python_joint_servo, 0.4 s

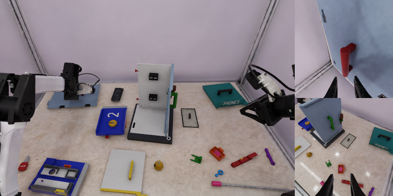R joints 14 49 60 -54 -15 -14, 236 -297 266, 62 42 -67, 57 -82 1, 29. L joints -7 134 100 -13 -22 81, 600 386 57, 67 30 -68, -70 -4 -71, 29. Camera -174 19 664, 76 -2 -65, -2 -100 0
right.servo_j([0.250, 0.857, 1.044, -0.935, -0.256, -0.249])
right.gripper.move(0.029)
left.servo_j([-0.126, 2.340, 1.745, -0.227, -0.390, 1.420])
left.gripper.move(0.029)

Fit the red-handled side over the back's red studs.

left.servo_j([-0.113, 2.404, 1.801, -0.215, -0.388, 1.437])
left.gripper.move(0.030)
